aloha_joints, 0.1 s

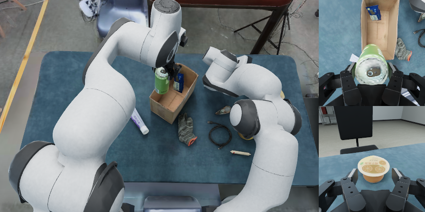R joints -9 57 16 -78 -72 83 92, 627 -453 93, -30 -89 -34, -95 31 4, 64. L joints -9 1 -13 -109 1 110 -37, 524 42 343, 0 1 -100, -51 -86 -1, 56. Camera 31 53 1126, 41 0 -91, 3 -100 2
[-0.160, 0.011, -0.225, -1.905, 0.012, 1.918, -0.639, 0.66, -0.153, 0.990, 0.274, -1.356, -1.262, 1.443, 1.614, 0.75]

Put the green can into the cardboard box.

[-0.183, 0.063, -0.246, -1.868, 0.014, 1.925, -0.694, 0.19, -0.076, 1.236, 0.212, -1.010, -1.227, 1.306, 1.603, 0.75]
